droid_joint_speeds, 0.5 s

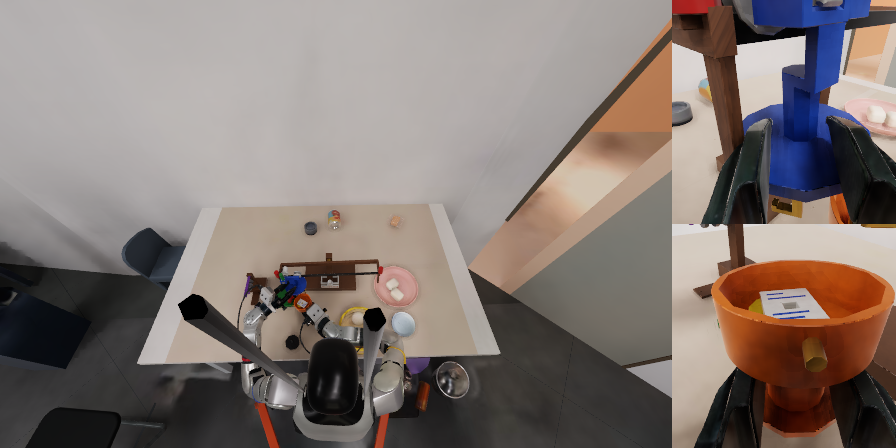R joints -62 -22 77 -7 59 8 -37, 301 133 89, 66 71 -24, 75 -66 10, 32. L joints -14 38 21 -9 -43 22 -46, 340 180 185, 74 -67 8, -68 -73 7, 31. Camera -71 -6 1077, 63 2 -78, 3 -100 0

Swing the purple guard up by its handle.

[-0.24, -0.16, -0.13, 0.20, 0.54, 0.34, 0.42, 1.00, 0.46, -0.20, 0.38, -0.08, 0.06, -0.32, 0.06, 0.60]
